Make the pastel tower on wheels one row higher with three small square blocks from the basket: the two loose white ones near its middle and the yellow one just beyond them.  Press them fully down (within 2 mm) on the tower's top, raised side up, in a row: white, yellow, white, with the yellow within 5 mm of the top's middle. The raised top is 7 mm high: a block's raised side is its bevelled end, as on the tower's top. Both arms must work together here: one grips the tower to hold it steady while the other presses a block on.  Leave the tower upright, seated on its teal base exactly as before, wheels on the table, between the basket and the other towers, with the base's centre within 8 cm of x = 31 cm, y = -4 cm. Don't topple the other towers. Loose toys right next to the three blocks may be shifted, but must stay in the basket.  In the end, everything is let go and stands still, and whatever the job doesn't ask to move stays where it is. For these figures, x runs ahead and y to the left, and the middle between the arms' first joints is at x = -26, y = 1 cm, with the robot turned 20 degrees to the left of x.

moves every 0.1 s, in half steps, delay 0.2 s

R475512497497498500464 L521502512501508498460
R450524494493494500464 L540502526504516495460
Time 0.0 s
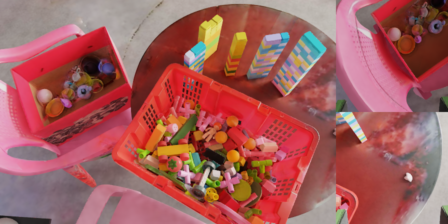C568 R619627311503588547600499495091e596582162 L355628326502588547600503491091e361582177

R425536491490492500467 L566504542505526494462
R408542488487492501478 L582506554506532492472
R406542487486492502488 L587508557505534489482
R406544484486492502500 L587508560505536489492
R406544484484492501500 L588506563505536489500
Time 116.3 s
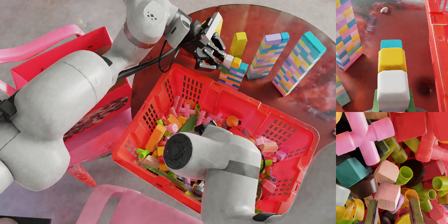C568 R539702288544590504584457532036e585559244 L540678361578549462457499410024e423619289

R494506488 L499508502
R493506490 L499508502
R493506490 L499508502
R493506490 L499508502
R493504490 L499508502
R493504490497498500500 L499508502
R493504490 L499508502
R493504490 L499508502
R494506491 L499508502
R495508489 L499508502
R497512490 L499508502
R497514490 L499508502
R499516492 L499508502
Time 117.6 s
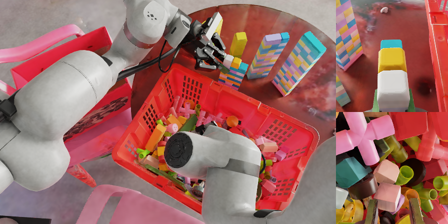C568 R540702288545589503584457532036e586559246 L540678361578549462457499410024e423619289

R500516490 L499508502
R500516490 L499508502
R500516490 L499508502
R503518490 L499508502
R503520490 L499508502
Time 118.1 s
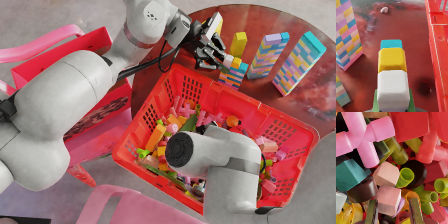C568 R540704288545589503584457533036e586560248 L540678361578549462457499410024e423619289

R504520488 L499508502
R504520488 L499508502
R502520487 L499508502
R502520487 L499508502
R502520487 L499508502
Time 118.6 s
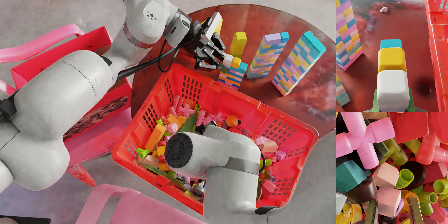C568 R540704288545589503584457532036e586560248 L540678361578549462457499410024e423619289

R502520487 L499508502
R502520487 L499508502
R503520485 L499508502
R499512484 L499508502
R496504485 L499508502
R493500485 L499508502
R492494484 L499508502
R492494484 L499508502
R492496484 L499508502
R493496485 L499508502
R494496484 L499508502
R494496484 L499508502
R494496484 L499508502
R494496484 L499508502
R494496484 L499508502
R494496484 L499508502
R494496484 L499508502
R494496484 L499508502
R494496484 L499508502
R491496479496498502500 L499508502
R489496475 L499508502
R487496473 L499508502
R489498475 L499508502
R489498475 L499508502
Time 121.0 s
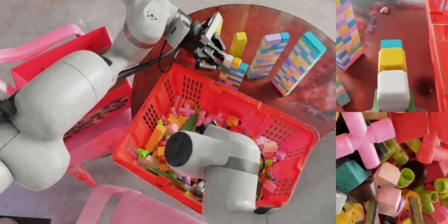C568 R540703288545589503584457531036e586560248 L540678361578549462457499410024e423619289

R490500476495498504500 L499508502
R490500476495498504500 L499508502
R489500477 L499508502
R491502479 L499508502
R491502479 L499508502
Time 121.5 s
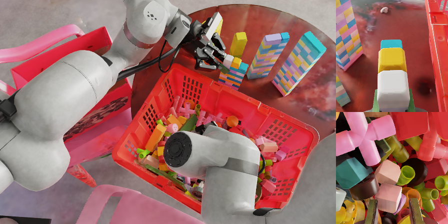C568 R539703287545589502585457531036e586560247 L540678361578549462457499410024e423619289

R492502480 L499508502
R492502480 L499508502
R492502480 L499508502
R494500488494496505507 L499508502
R496498495493496510507 L499508502
R497496498491498513505 L499508502
R495498496492498511500 L499508502
R503496500488494516500 L499508502
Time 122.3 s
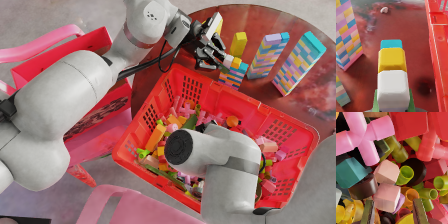C568 R539702288544590500585459532043e586559246 L540678361578549462457499410024e423619289

R509494501484492523500 L499508502
R513494502479490532500 L499508502
R521496505481490533500 L499508502
R529496514484488533500 L499508502
R532496521485488534500 L499508502
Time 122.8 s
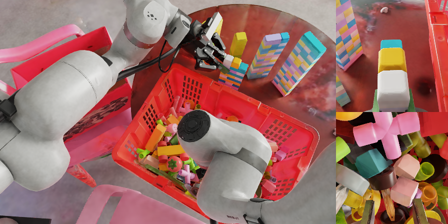C568 R536702285529595487590477538043e586558241 L540678361578549462457499410024e423619289

R532494523484488536500 L499508502
R528494523484490536500 L499508502
R522494521492492524500 L499508502
R517494517499494514500 L499508502
R513494512505496506500 L499508502
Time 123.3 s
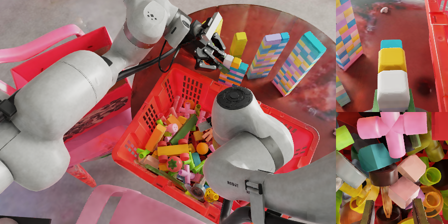C568 R538703286509595472590504543043e585557237 L540678361578549462457499410024e423619289

R511494508505496504500 L499508502
R511494508506498502500 L499508502
R511494508506498502500 L499508502
R511494508506498502500 L499508502
R511494508506498502500 L499508502
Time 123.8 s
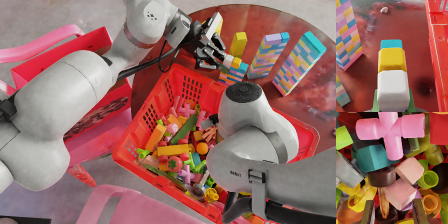C568 R538703286506595470589508544043e586557237 L540678361578549462457499410024e423619289

R511494508506498502500 L499508502
R511494508506498502500 L499508502
R513494509506498502500 L499508502
R510494510507498500500 L499508502
R509496509506500499500 L499508502
R505498506 L499508502
R504498505 L499508502
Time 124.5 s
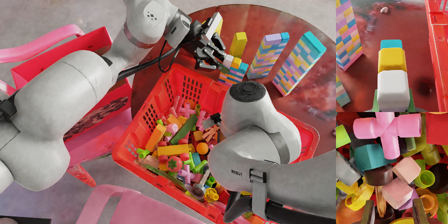C568 R539702287506596471589508545043e585557235 L540678361578549462457499410024e423619289

R502500504 L499508502
L499508502
L499508502
L499508502
L499508502
L499508502
L499508502
L499508502
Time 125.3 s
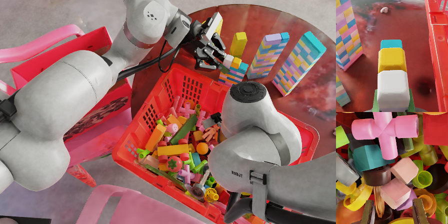C568 R540702287506596472589508545043e585557235 L540678361578549462457499410024e423619289

L499508502
L499508502
L499508502
L499508502
L499508502
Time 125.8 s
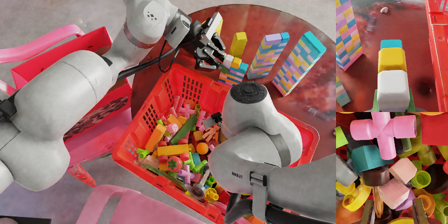C568 R540702288506596473589507545043e585557234 L540678361578549462457499410024e423619289

R500496500496506495500 L499508502
R499492502493514490500 L499508502
R498502499489516487500 L499508502
R500510497488514486500 L499508502
R498518496488512489500 L499508502
R496520495487508493500 L499508502
R495518496490504497500 L499508502
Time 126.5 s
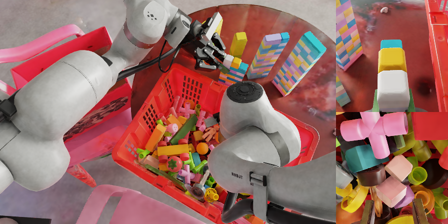C568 R541702287509595471592503539043e586557236 L540678361578549462457499410024e423619289

R493514500491502499500 L499508502
R494514501494502498500 L499508502
R493512503 L499508502
R495514504 L499508502
R494514505 L499508502
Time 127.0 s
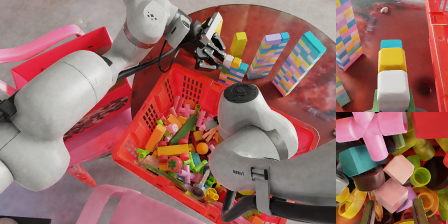C568 R541705285510594468593502536043e587558241 L540678361578549462457499410024e423619289

R494514505 L499508502
R494512505 L499508502
R494510505 L499508502
R494508505 L499508502
R494506505 L499508502
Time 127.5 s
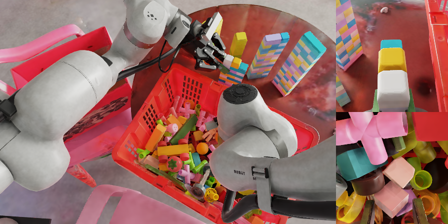C568 R541706285510594467593502536043e588558244 L540678361578549462457499410024e423619289

R492504504 L499508502
R492502504 L499508502
R494502501 L499508502
R494500501 L499508502
R494500501 L499508502
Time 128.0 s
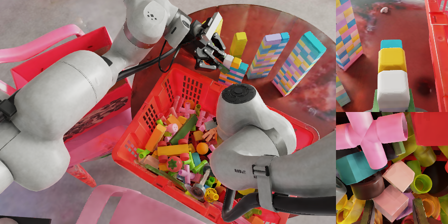C568 R541707286511594467593502536043e589559245 L540678361578549462457499410024e423619289

R494500501 L499508502
R494500501499500502460 L499508502
R494500501499500502460 L499508502
R498502499497500500462 L499508502
R497504493497500500468 L499508502
R497504493497500500468 L499508502
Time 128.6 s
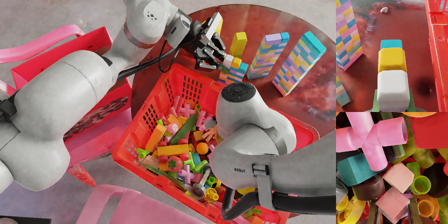C568 R541707286510594468593502536032e589559245 L540678361578549462457499410024e423619289

R497504493497500500468 L499508502
R497504493 L499508502
R497504493 L499508502
R497504493 L499508502
R497504493 L499508502
R496498495 L499508502
R496492495 L499508502
R496484499 L499508502
R494476501 L499508502
R494464505 L499508502
R493454510 L499508502
R496448512 L499508502
R499444514 L499508502
R503454510 L499508502
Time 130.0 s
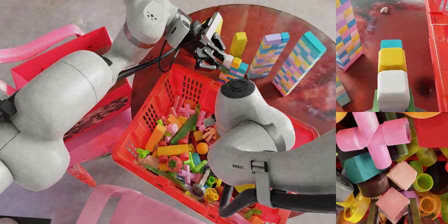C568 R539704287510594466594503535032e588559245 L540678361578549462457499410024e423619289

R505466506 L499508502
R506476502 L499508502
R506480499 L499508502
R505482496 L499508502
R505482496 L499508502
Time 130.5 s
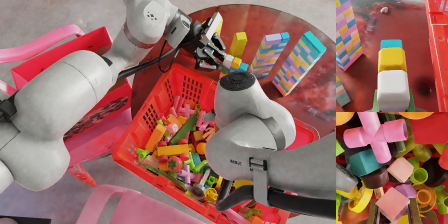C568 R539700289510594467594502535032e587558241 L540678361578549462457499410024e423619289

R504482498 L499508502
R504482498 L499508502
R504482498 L499508502
R504482498 L499508502
R504482498 L499508502
R504484501 L499508502
R504488501 L499508502
R504492501 L499508502
R503498500 L499508502
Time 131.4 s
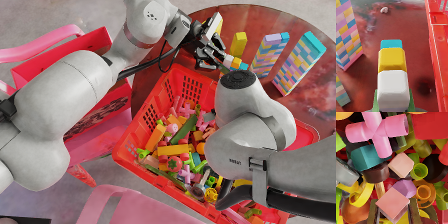C568 R539699289510594466593503536032e587558239 L540678361578549462457499410024e423619289

L499508502
L499508502
L499508502
L499508502
L499508502
R503482502497510500490 L499508502
R504464505496520499490 L499508502
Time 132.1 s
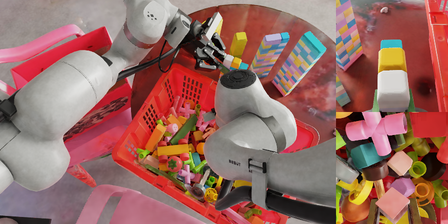C568 R539698289510594467593502536032e586557238 L540678361578549462457499410024e423619289

R507438515494534498490 L499508502
R510420524495542496490 L499508502
R516410529496550495490 L499508502
R521408530496554492490 L499508502
R529412531496556492490 L499508502
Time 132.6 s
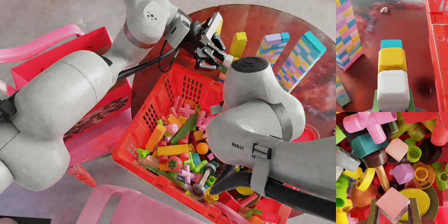C568 R540690290504592461598504520032e586557233 L540678361578549462457499410024e423619289

R535418533493558493490 L499508502
R545426537493558493490 L499508502
R552432540492558494490 L499508502
R565444544492558494490 L499508502
R571452546492556494490 L499508502
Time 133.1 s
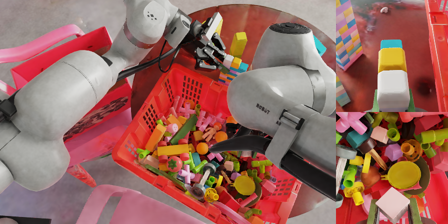C568 R546675295493590457599502487032e584556224 L540678361578549462457499410024e423619289

R556466535494544495490 L499508502
R559476535494540495490 L499508502
R565484537494540495490 L499508502
R572486540494540495490 L499508502
R582488544492540494490 L499508502
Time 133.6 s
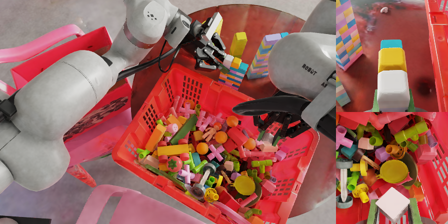C568 R558668302482589457592499460032e585556224 L540678361578549462457499410024e423619289

R585492546492538494490 L499508502
R588494549492538494490 L499508502
R569500537492528494490 L499508502
R571502539489528495490 L499508502
R577502540487530493490 L499508502
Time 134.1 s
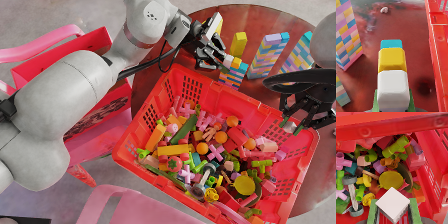C568 R572665309473588461580498441032e587556226 L540678361578549462457499410024e423619289

R587502547487534493490 L499508502
R572504540489528495490 L499508502
R576506542489528495490 L499508502
R580506543489530495490 L499508502
R589504547487534493490 L499508502
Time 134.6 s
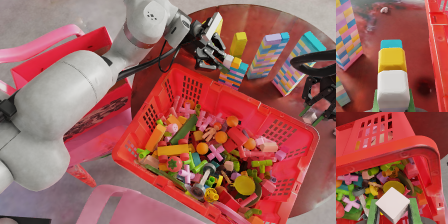C568 R585665315467587464569496428032e592556231 L540678361578549462457499410024e423619289

R572506540489526495490 L499508502
R575512539488528496490 L499508502
R578520542486532495490 L499508502
R583524545486534495490 L499508502
R588540549486538495490 L499508502
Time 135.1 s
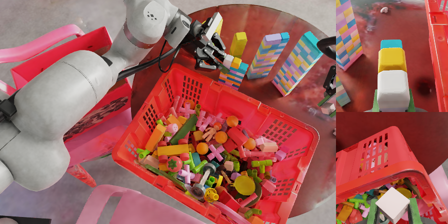C568 R597664321461586468555494417032e598556236 L540678361578549462457499410024e423619289

R587554550486540495490 L499508502
R578562546486538495490 L499508502
R566580542487536493490 L499508502
R555594540487536493490 L499508502
R548606537486536492490 L499508502
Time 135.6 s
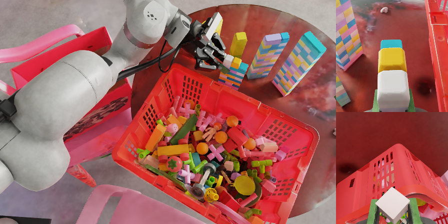C568 R611669327454585474534489406032e607558244 L540678361578549462457499410024e423619289

R535584527487526493490 L499508502
R526590521489524495490 L499508502
R519596518489524495490 L499508502
R517608517490526493490 L499508502
R512594511492520494490 L499508502
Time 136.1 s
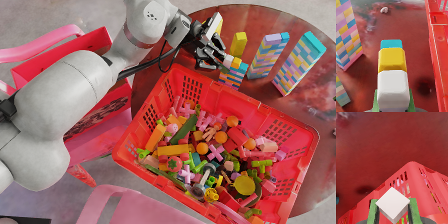C568 R616682331451584477519485403032e614561250 L540678361578549462457499410024e423619289

R507600507491522496490 L499508502
R504604508491524496490 L499508502
R503610510491524496490 L499508502
R500594507491520496490 L499508502
R500588507491518496490 L499508502
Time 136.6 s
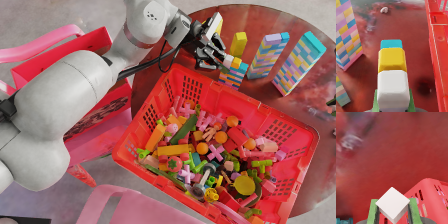C568 R618696332449584481508482402032e620565256 L540678361578549462457499410024e423619289

R500580507491518496490 L499508502
R500574507494516495490 L499508502
R501568506494514495490 L499508502
R500554503494512495490 L499508502
R500550503494508495490 L499508502
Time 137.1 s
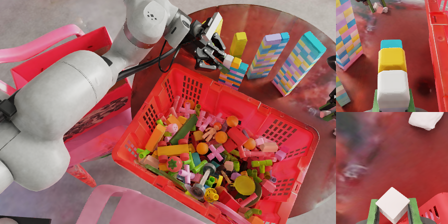C568 R618707333447583483500480402032e625569262 L540678361578549462457499410024e423619289

R500546503495508494490 L499508502
R500546503495506494490 L499508502
R500542503495506494490 L499508502
R499544502495506494490 L499508502
R502544501496506495490 L499508502
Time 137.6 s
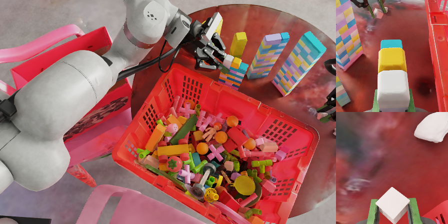C568 R618711333447583484497479402032e627571264 L540678361578549462457499410024e423619289

R502546501495504496490 L499508502
R500542500495504496490 L499508502
R502538501495504496490 L499508502
R502532504496504495490 L499508502
R502530504496504495490 L499508502
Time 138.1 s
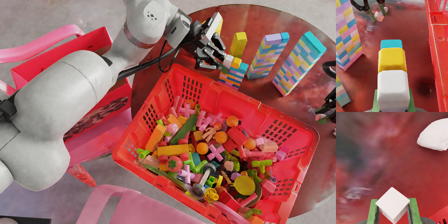C568 R617714333447583484497479402032e627572265 L540678361578549462457499410024e423619289

R502528504496502495490 L499508502
R502528504496502495490 L499508502
R502528504496502495490 L499508502
R503528502496504495490 L499508502
R503528502496504495490 L499508502
R503528502496504495490 L499508502
R503528502496504495490 L499508502
R503528502496504495490 L499508502
R500524503495502496490 L499508502
R499518502 L499508502
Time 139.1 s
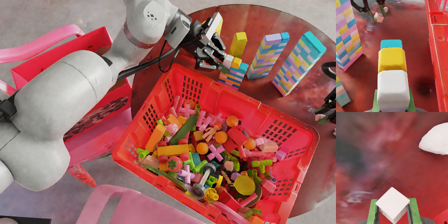C568 R618715333447583484496479402032e627573266 L540678361578549462457499410024e423619289

R499510502 L499508502
R500510500 L499508502
R500510500 L499508502
R500510500 L499508502
R500506500500500500515 L499508502
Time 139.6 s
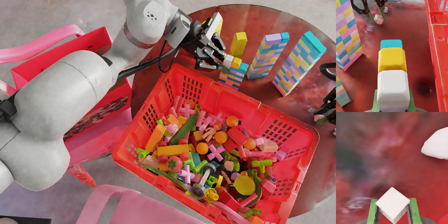C568 R618717333448584484495478403032e627573267 L540678361578549462457499410024e423619289

R500500500500500500515 L499508502
R500500500500500500515 L499508502
R500500500500500500514 L499508502
R502488501500500500505 L499508502
R502476501 L499508502
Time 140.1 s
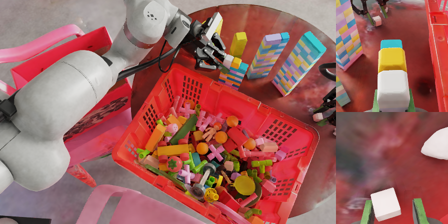C568 R618717333448584483495478403045e627573267 L540678361578549462457499410024e423619289

R502472501502498494500 L499508502
R500468500502498487500 L499508502
R498470499504496474500 L499508502
R499476494505494462500 L499508502
R498482486505492452500 L499508502
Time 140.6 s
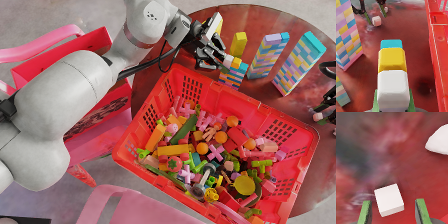C568 R618716335450585484494479402047e626572267 L540678361578549462457499410024e423619289

R500484480507490446500 L499508502
R501486478508490444500 L499508502
R504484478508492444500 L499508502
R505484479510492445500 L499508502
R507484480510492445500 L499508502
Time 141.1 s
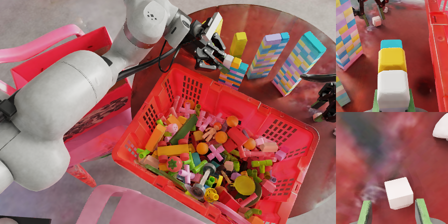C568 R616715337476596486493484401047e616568264 L540678361578549462457499410024e423619289

R506486482511492447500 L499508502
R504486484510492448500 L499508502
R503486485510492448500 L499508502
R504486488510492448500 L499508502
R501486491512492449500 L499508502
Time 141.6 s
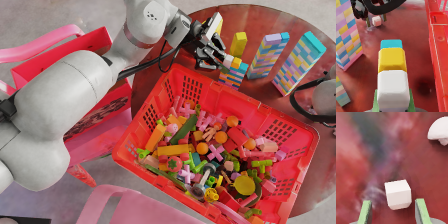C568 R617716336514599492494492400047e607565263 L540678361578549462457499410024e423619289

R503486492510492448500 L499508502
R505486489507494463500 L499508502
R509488491504498478500 L499508502
R513490492501498488500 L499508502
R519490491499498492500 L499508502
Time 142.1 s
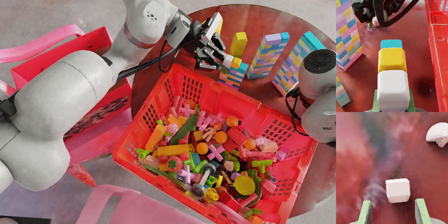C568 R615715336539592498497500400047e601565263 L540678361578549462457499410024e423619289

R517490493497498493500 L499508502
R513492492499498494500 L499508502
R510492493 L499508502
R509492494 L499508502
R509492494499496494500 L499508502
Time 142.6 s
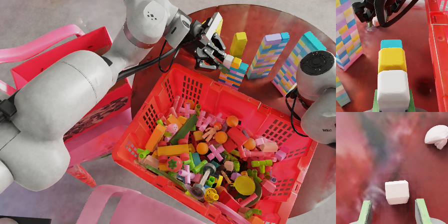C568 R616715336540591499496500400047e600565263 L540678361578549462457499410024e423619289

R509492494499496494500 L499508502
R509492494 L499508502
R509492494 L499508502
R509492494 L499508502
R507492493 L499508502
